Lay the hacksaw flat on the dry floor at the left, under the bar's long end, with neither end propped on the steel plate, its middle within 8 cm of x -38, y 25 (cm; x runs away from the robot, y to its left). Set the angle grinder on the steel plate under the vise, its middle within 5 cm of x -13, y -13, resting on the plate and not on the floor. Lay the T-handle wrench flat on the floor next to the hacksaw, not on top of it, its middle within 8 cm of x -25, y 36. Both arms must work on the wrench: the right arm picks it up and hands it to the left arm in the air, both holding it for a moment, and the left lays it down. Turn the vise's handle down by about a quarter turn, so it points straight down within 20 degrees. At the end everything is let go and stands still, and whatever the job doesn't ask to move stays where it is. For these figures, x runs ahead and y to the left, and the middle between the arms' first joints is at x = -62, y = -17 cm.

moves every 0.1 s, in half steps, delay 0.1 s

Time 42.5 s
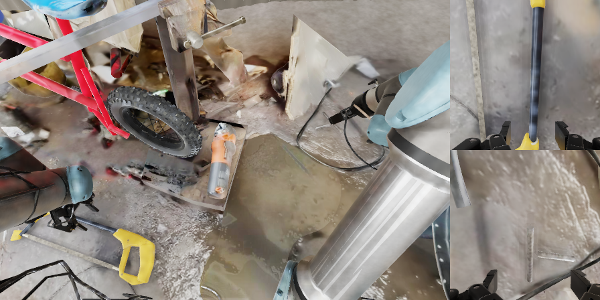C561 R605694390482592535411500454076 L403698298528594479526514595056

R513538480485498492466
R511542481486498494481
R505542488488498495491
R502544495492498497495
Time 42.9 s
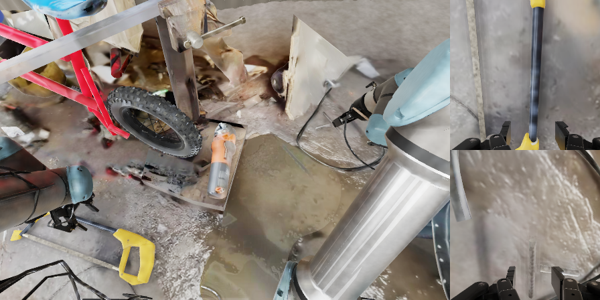C561 R606699388485594529412500453043 L403698298528594479526514595056

R499534498
R498530501
R498526501
R498520501500500500460
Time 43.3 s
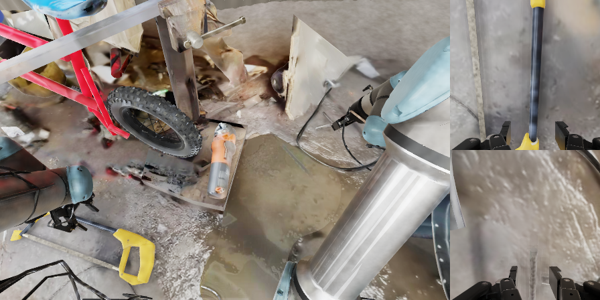C561 R606703388485595527412499452042 L403698298528594479526514595056

R498516501500500500460
R498510501500500500460
R497506499
R497502499500500500470
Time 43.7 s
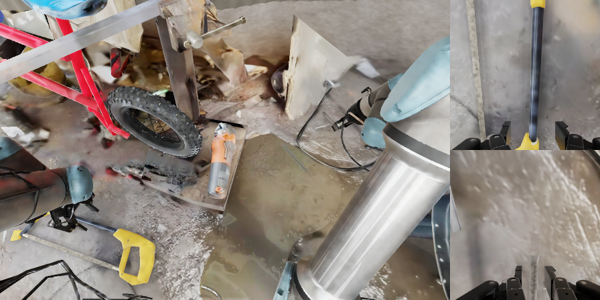C561 R606705388485595527412500452016 L403698298528594479526514595056

R497502499500500500485
R497500499500500500491
R497500499500500500491
R499492498500500500491
R499482498
R498472496
R500462496
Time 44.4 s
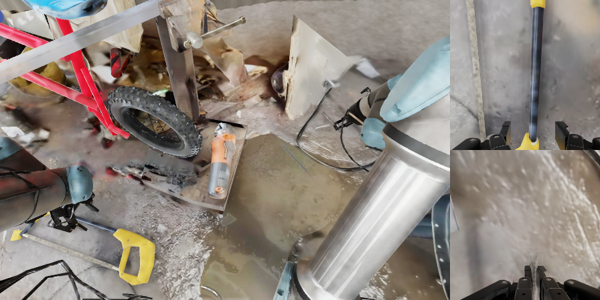C561 R606704388485595527412499452009 L403698298528594479526514595056

R500458496
R502456495
R502456495
R503456496
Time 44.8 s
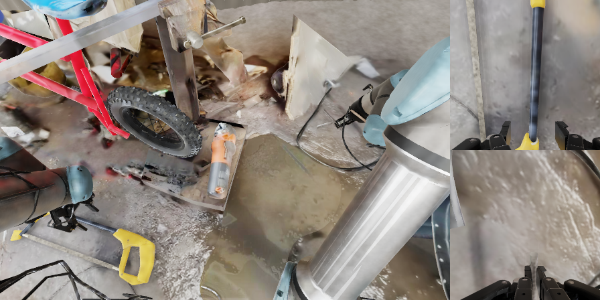C561 R606700387485595527412499452009 L403698298528594479526514595056

R503466496
R504476498
R504484498
R504490500
